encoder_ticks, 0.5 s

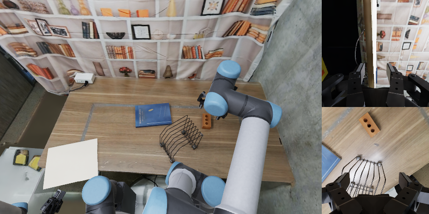R joints -205 -117 116 -90 -89 17, 332 -253 316, 2 1 -100, -67 -74 -2, 85. L joints -76 -47 122 -75 -146 90, 5 516 6, 94 -33 0, 0 0 100, 40. Camera -112 -31 1023, 56 1 -83, 1 -100 -1
-281,718,3366,1029,1035,2243,85,1188,1517,3433,1196,383,3074,40

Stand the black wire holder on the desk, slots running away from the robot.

-281,718,3366,1029,1035,2243,85,1101,1501,3511,1137,292,3076,22
